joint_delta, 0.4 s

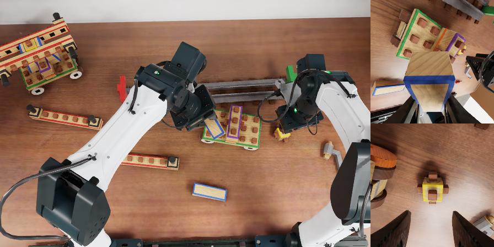R joints -3 103 73 -59 0 -19, 323 -266 90, 0 1 -100, 27 -96 -1, 48. L joints -33 105 92 -59 25 -56, 307 -29 194, 1 -51 -86, 34 -81 48, 31. Camera 31 29 898, 35 0 -94, -3 -100 -1

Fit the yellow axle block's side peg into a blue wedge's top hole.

R498509480529500498501 L500500500500500500469
